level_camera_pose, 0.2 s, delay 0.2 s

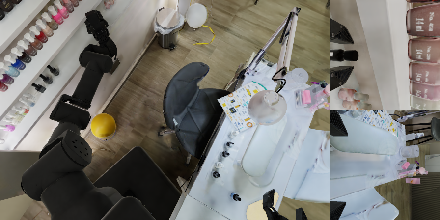R 462 767 -147, 47 56 68, 82 0 -57, 108. L -369 792 688, -46 20 86, 88 0 47, 43. Camera 977, 0 97 24, 100 0 0
R616692213547556568582500443108 L408698422454520586588500547043

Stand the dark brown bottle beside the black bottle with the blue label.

L406698425454520587588500547044
